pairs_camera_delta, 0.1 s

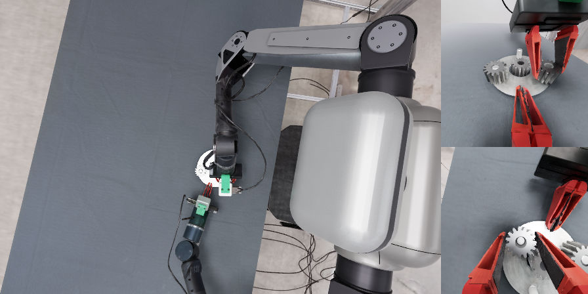R 19 114 887, -1 54 84, -100 -2 1, 42. L -40 143 902, 31 -87 39, 95 32 -4, 0. Camera 925, 0 -7 -100

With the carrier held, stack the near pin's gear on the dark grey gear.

R: position x=-3 y=-2 z=-26 rotation rx=-0.2 ry=-0.3 rz=+0.0 grip=-42 | L: position x=-1 y=+7 z=+14 rotation rx=-1.7 ry=-1.3 rz=-0.8
